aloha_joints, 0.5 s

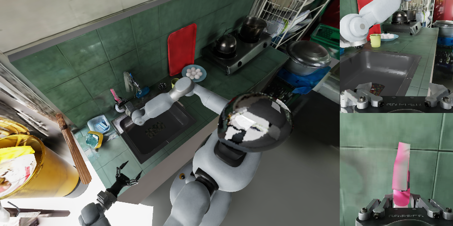R joints -163 -86 94 64 108 18 62, 798 -21 141, 96 -15 -23, -15 -99 2, 29. L joints -5 1 72 -94 -71 -25 72, 346 251 150, 9 -96 -25, -100 -9 0, 100. Camera 57 308 1064, 32 -43 -85, -80 -60 0
[-0.083, 0.022, 1.251, -1.632, -1.244, -0.430, 1.258, 0.99, -2.842, -1.496, 1.648, 1.115, 1.887, 0.312, 1.084, 0.29]

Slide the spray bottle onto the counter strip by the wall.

[-0.083, 0.022, 1.251, -1.632, -1.244, -0.430, 1.258, 0.99, -2.842, -1.497, 1.648, 1.115, 1.887, 0.312, 1.084, 0.45]
